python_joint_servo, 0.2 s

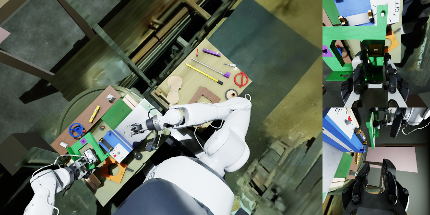R joints -86 -39 59 -135 -138 -21 -8, 324 -12 325, 47 85 -22, 18 15 97, 34. L joints -40 -37 52 -103 24 -55 -24, 350 240 262, -16 -29 -94, -98 18 11, 43. Camera 231 -151 1132, 7 -8 -99, -73 -68 0
right.servo_j([-1.494, -0.673, 1.033, -2.352, -2.415, -0.368, -0.133])
right.gripper.move(0.034)
left.servo_j([-0.693, -0.650, 0.916, -1.803, 0.424, -0.961, -0.415])
left.gripper.move(0.043)

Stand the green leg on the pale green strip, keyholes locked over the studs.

right.gripper.move(0.033)
left.servo_j([-0.737, -0.723, 0.918, -1.839, 0.323, -0.935, -0.447])
left.gripper.move(0.000)
